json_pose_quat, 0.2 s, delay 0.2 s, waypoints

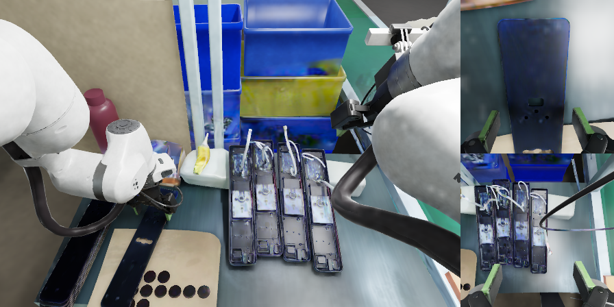R 351 -239 413, 50 -1 -86, 0 -100 1, 86. L 431 231 18, 0 0 -100, -21 -98 0, 86. Camera -51 4 757, 71 0 -71, 0 -100 0
{"right": {"position": [0.351, -0.239, 0.413], "rotation": [0.006, 0.966, 0.004, 0.260], "gripper": 0.086}, "left": {"position": [0.431, 0.231, 0.018], "rotation": [0.001, 0.995, -0.104, 0.000], "gripper": 0.086}}

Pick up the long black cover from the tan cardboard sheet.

{"left": {"position": [0.431, 0.230, 0.010], "rotation": [0.002, 0.995, -0.102, 0.005]}}
